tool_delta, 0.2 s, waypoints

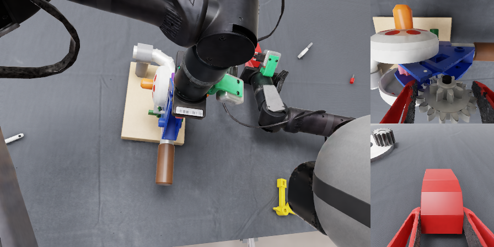R 381 678 458, 8 38 92, 100 0 -8, 36. L 101 462 213, 0 100 6, -4 6 -100, 52. Camera 700, 22 92 33, 97 -24 0

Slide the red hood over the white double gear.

R500500500498500501464 L500496504500501500460
